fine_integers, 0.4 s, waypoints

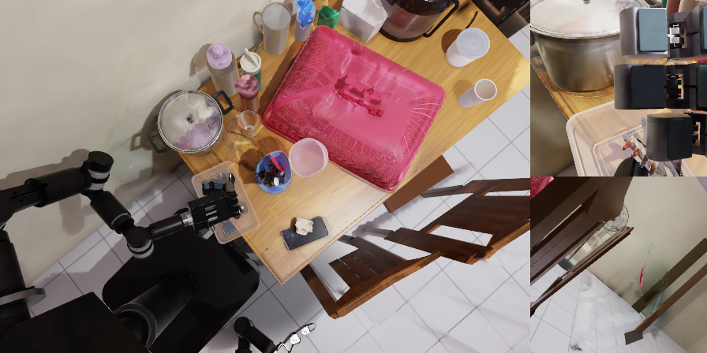R 342 -470 185, 93 -1 -35, 2 100 1, 114, tips -112 -40 144, -162 -174 130, -136 -195 131, -109 -214 123. L 423 124 136, 7 69 -72, 99 4 14, 0, tips -112 75 122, -89 84 101, -54 88 105, -34 107 98. Camera 507 -60 1286, 8 8 -99, 69 -72 0
34151,-47018,18526,262,19335,30,11400,-11179,-4035,14420,-16177,-17392,13037,-13589,-19516,13068,-10948,-21443,12288,42266,12428,13604,-17222,-18918,-8392,0,-11175,7517,12245,-8892,8414,10087,-5427,8819,10451,-3351,10730,9798

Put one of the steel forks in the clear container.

34153,-47017,18525,260,19336,31,11400,-11179,-4030,14422,-16153,-17366,13051,-13567,-19490,13083,-10910,-21397,12314,42334,10832,12759,-17869,-18612,-8465,0,-11192,7506,12253,-8887,8402,10054,-5426,8817,10449,-3348,10726,9794
